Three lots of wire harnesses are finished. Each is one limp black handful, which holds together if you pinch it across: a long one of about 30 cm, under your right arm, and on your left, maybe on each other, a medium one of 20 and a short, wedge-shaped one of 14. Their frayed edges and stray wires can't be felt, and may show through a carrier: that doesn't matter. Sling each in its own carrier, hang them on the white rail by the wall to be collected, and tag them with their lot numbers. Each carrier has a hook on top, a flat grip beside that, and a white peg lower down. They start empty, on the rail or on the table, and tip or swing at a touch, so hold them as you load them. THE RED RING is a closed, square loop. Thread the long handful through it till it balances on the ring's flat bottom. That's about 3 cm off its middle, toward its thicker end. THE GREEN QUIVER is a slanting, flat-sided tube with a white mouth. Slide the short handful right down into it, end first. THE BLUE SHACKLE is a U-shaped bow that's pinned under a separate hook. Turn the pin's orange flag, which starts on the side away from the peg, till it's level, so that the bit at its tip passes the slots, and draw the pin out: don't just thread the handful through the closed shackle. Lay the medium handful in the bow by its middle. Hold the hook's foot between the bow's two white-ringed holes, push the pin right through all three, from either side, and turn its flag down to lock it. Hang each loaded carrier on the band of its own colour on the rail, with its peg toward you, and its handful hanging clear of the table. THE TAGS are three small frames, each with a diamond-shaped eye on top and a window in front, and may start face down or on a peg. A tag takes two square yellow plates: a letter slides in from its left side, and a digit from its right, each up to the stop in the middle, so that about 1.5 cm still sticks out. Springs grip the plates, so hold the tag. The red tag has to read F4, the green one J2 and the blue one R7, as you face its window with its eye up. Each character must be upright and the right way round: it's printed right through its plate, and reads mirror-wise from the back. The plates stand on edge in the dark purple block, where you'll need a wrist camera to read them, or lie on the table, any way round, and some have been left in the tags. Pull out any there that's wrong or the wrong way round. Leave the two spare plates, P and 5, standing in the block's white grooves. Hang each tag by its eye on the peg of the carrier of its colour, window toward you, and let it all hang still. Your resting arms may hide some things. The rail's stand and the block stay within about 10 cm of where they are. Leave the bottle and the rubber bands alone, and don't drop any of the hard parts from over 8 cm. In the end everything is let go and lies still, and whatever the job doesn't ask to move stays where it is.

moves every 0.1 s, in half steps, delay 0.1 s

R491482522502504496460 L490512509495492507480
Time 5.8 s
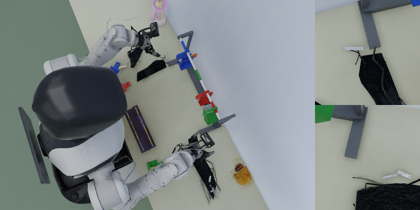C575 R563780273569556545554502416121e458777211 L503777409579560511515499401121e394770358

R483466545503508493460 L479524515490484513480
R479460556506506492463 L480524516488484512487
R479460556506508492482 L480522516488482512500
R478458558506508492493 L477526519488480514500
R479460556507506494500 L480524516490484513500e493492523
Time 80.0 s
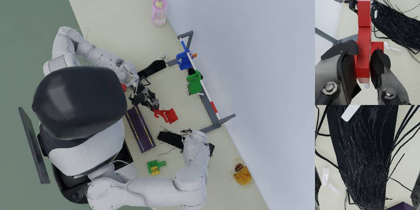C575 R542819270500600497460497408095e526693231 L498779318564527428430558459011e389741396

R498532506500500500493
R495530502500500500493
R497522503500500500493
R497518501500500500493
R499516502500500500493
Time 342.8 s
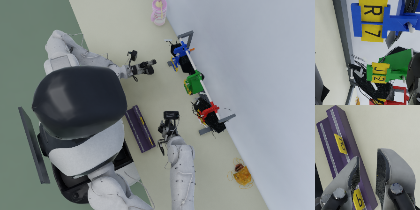C575 R512779303475567570595531504016e516705189 L497802393594516529515401507082e380742392

hold
hold
hold
hold
hold
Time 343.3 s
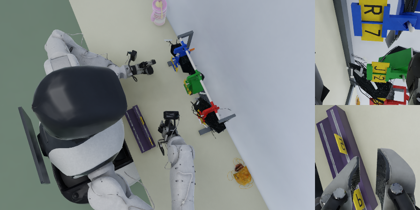C575 R512779303475567570595531504016e516705189 L497801392594516529515401507082e379741392

hold
hold
hold
hold
hold
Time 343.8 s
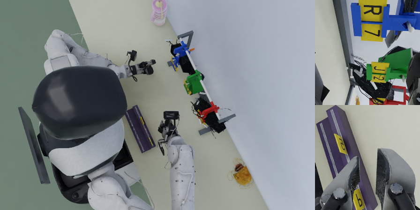C575 R512779303475567570595531504016e516705189 L497801393594516529515401507082e379741392

hold
hold
hold
hold
hold
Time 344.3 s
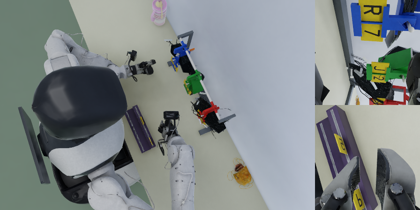C575 R512779303475567570595531504016e516705189 L497801393594516529515401507082e379741392

done
